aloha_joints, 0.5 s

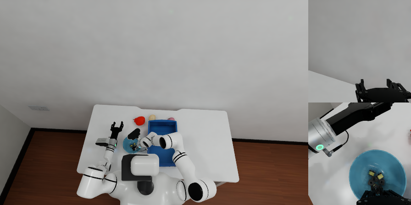R joints 106 119 -22 50 -30 12 4, 326 129 82, 15 35 -92, 77 -63 -11, 14. L joints -14 -120 118 19 -33 60 -27, 473 277 153, 100 -7 -6, -4 -93 36, 62. Camera -112 -36 1417, 53 4 -84, 8 -100 1
[-0.243, -2.089, 2.058, 0.324, -0.571, 1.054, -0.473, 1.00, 1.846, 2.076, -0.387, 0.873, -0.523, 0.215, 0.078, 0.23]

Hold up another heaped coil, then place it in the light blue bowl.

[-0.243, -2.089, 2.058, 0.324, -0.571, 1.054, -0.473, 1.00, 1.783, 2.150, -0.374, 0.746, -0.532, 0.259, 0.043, 0.00]
